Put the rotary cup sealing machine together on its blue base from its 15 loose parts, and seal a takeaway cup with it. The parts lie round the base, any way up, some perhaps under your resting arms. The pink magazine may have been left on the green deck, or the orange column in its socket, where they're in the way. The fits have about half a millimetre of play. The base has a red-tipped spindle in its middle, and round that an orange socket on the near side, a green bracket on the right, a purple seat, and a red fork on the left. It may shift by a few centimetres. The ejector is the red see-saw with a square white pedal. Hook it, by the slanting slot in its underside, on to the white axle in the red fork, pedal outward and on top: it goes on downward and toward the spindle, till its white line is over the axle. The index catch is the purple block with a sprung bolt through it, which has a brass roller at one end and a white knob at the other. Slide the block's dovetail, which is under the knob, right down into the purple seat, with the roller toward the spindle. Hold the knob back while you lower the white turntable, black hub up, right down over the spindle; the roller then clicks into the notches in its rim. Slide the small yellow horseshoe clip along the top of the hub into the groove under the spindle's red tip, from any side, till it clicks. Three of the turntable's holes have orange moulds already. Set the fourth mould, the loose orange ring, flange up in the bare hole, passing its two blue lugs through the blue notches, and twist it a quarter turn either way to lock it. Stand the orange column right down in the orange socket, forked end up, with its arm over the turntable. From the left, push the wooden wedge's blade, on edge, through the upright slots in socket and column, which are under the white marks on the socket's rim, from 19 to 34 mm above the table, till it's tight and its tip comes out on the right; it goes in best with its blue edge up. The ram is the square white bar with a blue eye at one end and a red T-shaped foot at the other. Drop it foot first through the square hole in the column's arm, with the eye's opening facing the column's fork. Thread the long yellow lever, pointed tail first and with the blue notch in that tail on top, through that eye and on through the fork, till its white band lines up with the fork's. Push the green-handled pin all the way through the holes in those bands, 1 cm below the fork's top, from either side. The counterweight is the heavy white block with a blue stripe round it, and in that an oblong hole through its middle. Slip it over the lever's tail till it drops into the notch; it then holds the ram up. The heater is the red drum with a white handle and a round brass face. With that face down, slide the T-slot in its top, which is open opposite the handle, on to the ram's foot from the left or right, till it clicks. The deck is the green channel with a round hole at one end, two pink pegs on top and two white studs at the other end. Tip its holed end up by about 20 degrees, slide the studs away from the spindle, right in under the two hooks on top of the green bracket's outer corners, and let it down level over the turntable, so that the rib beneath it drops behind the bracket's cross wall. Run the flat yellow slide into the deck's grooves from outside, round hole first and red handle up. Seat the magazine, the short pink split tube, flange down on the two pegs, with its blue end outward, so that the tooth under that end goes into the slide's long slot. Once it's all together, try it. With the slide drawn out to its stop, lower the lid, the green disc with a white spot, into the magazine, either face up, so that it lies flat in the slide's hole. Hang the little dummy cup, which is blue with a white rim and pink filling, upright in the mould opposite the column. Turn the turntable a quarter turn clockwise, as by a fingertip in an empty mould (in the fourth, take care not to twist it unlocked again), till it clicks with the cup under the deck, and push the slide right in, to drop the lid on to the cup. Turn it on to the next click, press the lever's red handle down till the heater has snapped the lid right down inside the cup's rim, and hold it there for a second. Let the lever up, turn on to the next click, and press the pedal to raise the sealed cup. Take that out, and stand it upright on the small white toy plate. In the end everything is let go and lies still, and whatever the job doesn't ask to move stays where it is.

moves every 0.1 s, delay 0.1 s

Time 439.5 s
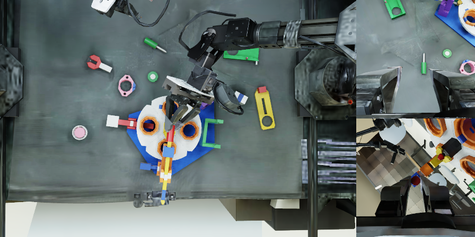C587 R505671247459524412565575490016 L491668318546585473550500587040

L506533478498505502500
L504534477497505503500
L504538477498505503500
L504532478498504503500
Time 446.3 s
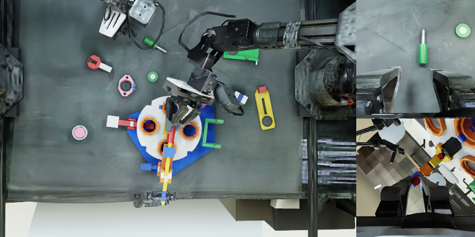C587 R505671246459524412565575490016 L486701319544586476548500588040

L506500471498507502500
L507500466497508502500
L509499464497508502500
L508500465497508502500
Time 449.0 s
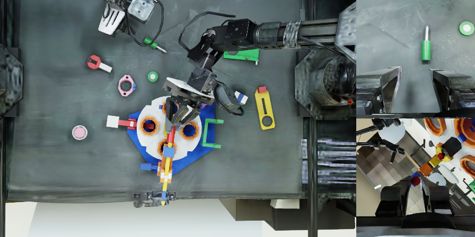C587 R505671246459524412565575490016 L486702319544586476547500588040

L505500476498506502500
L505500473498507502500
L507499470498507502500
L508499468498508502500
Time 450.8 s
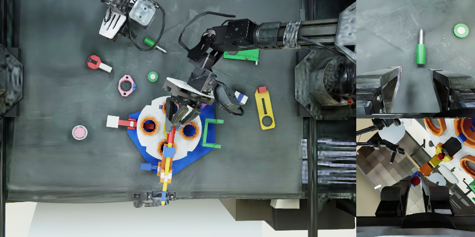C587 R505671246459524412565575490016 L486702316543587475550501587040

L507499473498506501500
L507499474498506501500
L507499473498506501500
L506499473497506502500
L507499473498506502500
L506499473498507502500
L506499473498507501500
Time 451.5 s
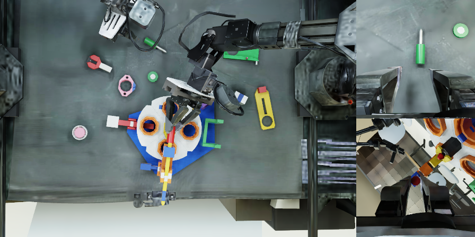C587 R505671246459524412565575490016 L486702316543587474550501587040

L507498474498507501500
L500500500500500500500
hold
L500500495
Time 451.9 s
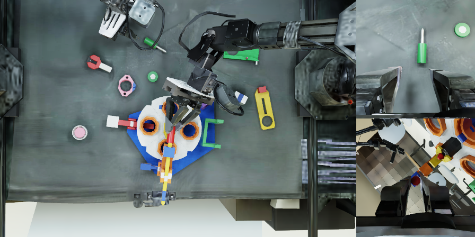C587 R505671246459524412565575490016 L486702318544587476548500588040

L504499483498504501500
L506499476498506501500
L506500475498506501500
L506499475498506501500
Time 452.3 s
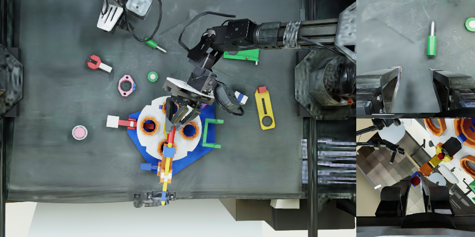C587 R505671246459524412565575490016 L485702322545587478545499589040

L507499476498506501500
L506499475498506501500
L506499475498506501500
L506499476498506501500
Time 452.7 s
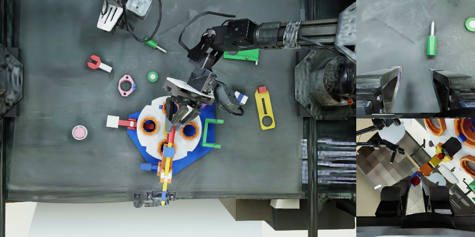C587 R505671246459524412565575490016 L485702322545586478545499589040

L506499475498506502500
L506499475498506502500
L507498476498506501500
L507498475498506501500
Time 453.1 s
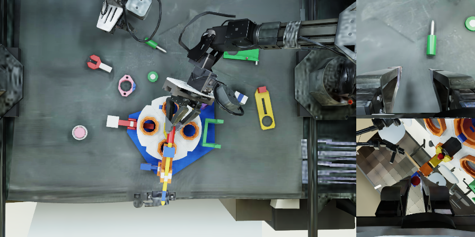C587 R505671246459524412565575490016 L485702322545587478545499589040

L507498475498506501500
L507498476498506501500
L507498476498506501500
L507498476498506501500
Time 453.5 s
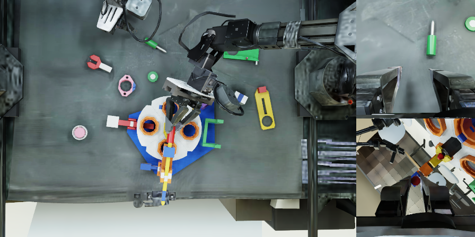C587 R505671246459524412565575490016 L485702322545587478545499589040

L507498476498506501500
L507498475498506501500
L507498476498506501500
L507498475498506501500
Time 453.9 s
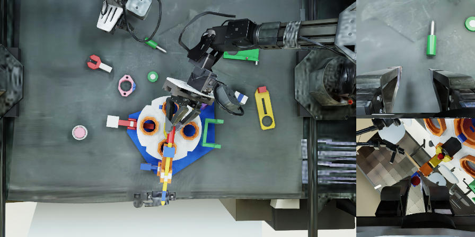C587 R505671246459524412565575490016 L485702322545587478545499589040

L507498475498506501500
L507498476498506501500
L507498475498506501500
L509498473498507501500
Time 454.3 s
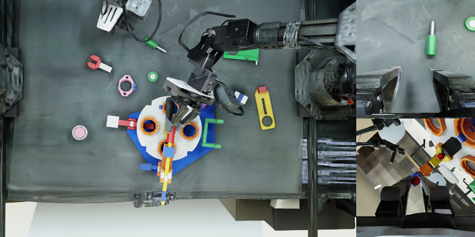C587 R505671246459524412565575490016 L485702322545587478545499589040

L512498465497509502500
L514497463497509502500
L514497465497509501500
L512498471498507501500
L510499475498506501500
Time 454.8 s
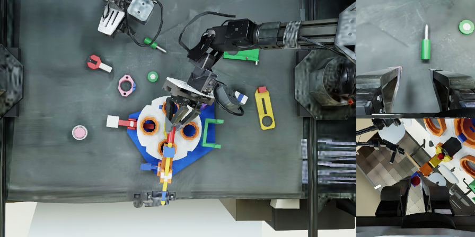C587 R505671246459524412565575490016 L486702319544587476548500588040

L509499475498506501500
L509499475498506501500
L510498476498506501500
L510498475498506501500
L510498476498506501500
L509499475498506501500
L509499475498506501500
L510498476498506501500
L510498475498506501500
L509499475498506501500
L509499475498506501500
L500500500500500500500
L500500500
L500500495
L504500483498504501500
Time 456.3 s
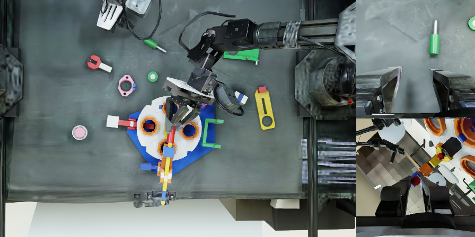C587 R505671246459524412566575490016 L484702325546587480543498590040

L506499476498506501500
L507499475498506501500
L507508476498506501500
L507516475498506501500
L506516475497506502500
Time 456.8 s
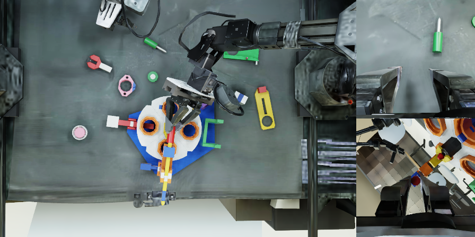C587 R505671246459524412566575490016 L484703325547586481543497590040

L505517475497506502500
L505517475497506502500
L506516475497505502500
L506515475497505502500
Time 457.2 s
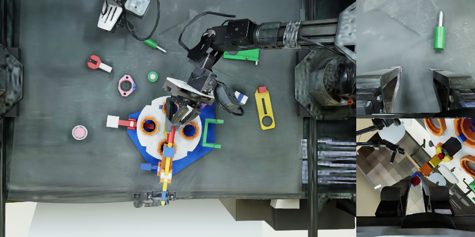C587 R505671246459524412566575490016 L484708325547586481543497590040

L506514475497506502500
L506510474497506502500
L506506474497506502500
L505506474497506503500
